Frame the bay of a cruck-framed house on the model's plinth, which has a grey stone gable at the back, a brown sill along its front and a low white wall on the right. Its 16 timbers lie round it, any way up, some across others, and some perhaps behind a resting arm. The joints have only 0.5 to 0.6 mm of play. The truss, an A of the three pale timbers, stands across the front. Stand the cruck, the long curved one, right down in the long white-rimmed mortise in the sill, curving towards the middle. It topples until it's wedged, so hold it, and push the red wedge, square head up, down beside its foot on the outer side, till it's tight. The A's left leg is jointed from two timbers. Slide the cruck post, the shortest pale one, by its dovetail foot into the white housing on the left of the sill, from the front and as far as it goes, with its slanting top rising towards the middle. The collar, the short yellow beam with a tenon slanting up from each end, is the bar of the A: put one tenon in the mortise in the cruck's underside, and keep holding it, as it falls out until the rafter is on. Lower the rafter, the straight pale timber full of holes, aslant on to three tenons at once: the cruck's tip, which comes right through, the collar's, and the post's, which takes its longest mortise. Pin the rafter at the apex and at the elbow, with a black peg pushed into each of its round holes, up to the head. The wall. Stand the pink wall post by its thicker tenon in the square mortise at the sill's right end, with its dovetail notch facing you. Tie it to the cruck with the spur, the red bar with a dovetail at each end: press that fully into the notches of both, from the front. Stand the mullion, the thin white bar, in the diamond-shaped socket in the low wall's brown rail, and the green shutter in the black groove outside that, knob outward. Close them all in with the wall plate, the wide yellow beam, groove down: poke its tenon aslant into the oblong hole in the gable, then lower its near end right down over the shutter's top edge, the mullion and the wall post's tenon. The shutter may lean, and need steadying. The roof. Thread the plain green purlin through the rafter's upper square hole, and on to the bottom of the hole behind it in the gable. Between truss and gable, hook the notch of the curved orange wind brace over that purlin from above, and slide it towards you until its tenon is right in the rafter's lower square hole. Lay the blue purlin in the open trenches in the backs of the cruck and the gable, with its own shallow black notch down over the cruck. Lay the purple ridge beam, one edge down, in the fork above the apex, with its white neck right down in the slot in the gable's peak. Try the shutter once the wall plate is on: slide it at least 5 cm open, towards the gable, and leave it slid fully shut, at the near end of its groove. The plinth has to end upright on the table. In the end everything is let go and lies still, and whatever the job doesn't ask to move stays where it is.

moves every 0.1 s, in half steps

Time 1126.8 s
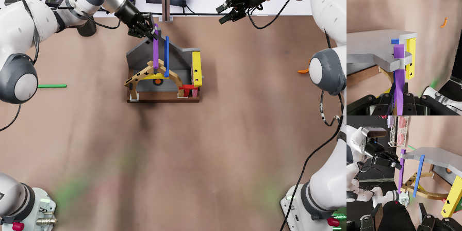C564 R541692452414535464532594515061e617645362 L483712442569569476571430502014e388641351

L498490499
L498490499
L498490499
L498492499
L498492499
L498494499
L498496499
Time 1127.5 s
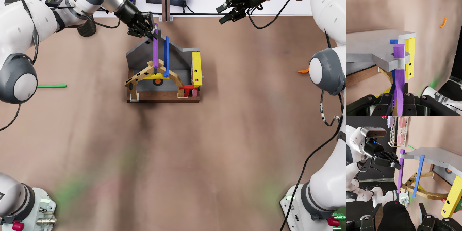C564 R541692452414535464532594515061e617645362 L483711442569568476571429501014e388641351

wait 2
L498500499
L498504499
L498508499
L498510499497502501490
L498514499
L500516500
L500520500
L500524500496502502490
L500524500
L500524500
L500524500
L500524500
L500522500
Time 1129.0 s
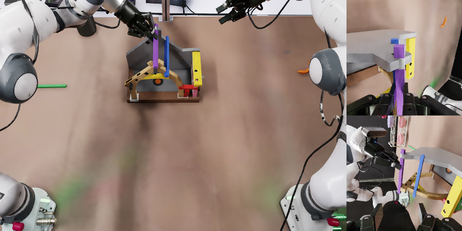C564 R541692452414535464532594515061e617645362 L483712442569568475571429502014e388642352

L500516500
L500508500
L500504500
L500504500
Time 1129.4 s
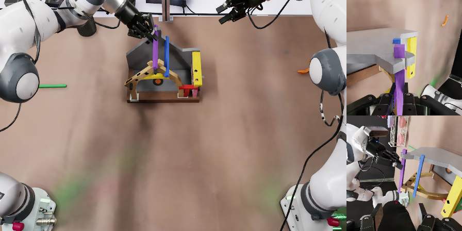C564 R541692452414535464532594515061e617645362 L482713442568568474571429502014e388643353

hold
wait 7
L500504500500500500514
L500504500500500500512
L500504500500500500512
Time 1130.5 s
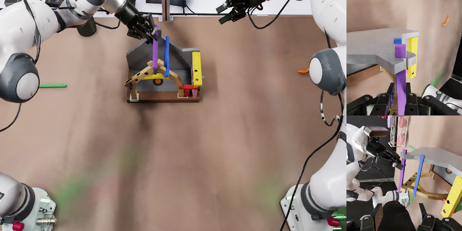C564 R541692452414535464532594515061e617645362 L482714442568569473572430501023e389643353

L502500501500498500505
L503490502
L500488504
L500488504
L500488504
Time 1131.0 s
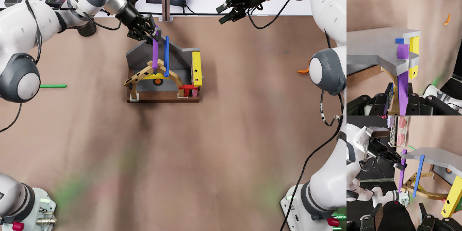C564 R541692452414535464532594515061e617645362 L483715442567569473572430501026e389643353

L501488503
L499488502
L500488500
L494486501
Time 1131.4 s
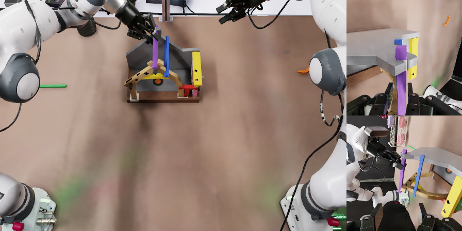C564 R541692452414535464532594515061e617645362 L483714443568569474572430502026e389643353

L486484503
L477478507
L469472509
L458464511
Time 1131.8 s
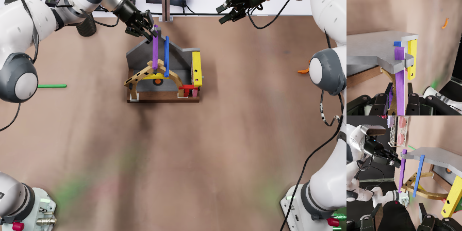C564 R541692452414535464532594515061e617645362 L480711444568569476572430502026e388642352

L451458510
L462468504496504500500
L474480500496504500500
L487494494496504500500
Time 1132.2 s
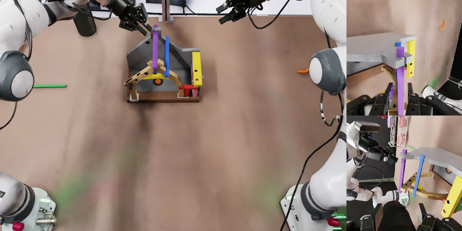C564 R541692452414535464532594515061e617645362 L476706446569569476571430502026e386641352

L494502491496504500500
L494504491496504500500
L495504492496504500500
L494504494
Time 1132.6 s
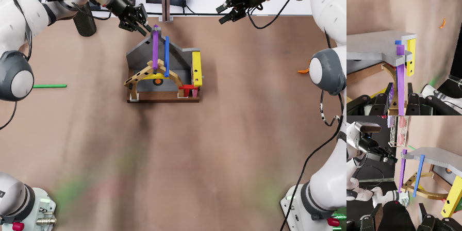C564 R541692452414535464532594515061e617645362 L475706445569568475571430502026e386641352

L496504500
L496504502
L501504503
L502502504
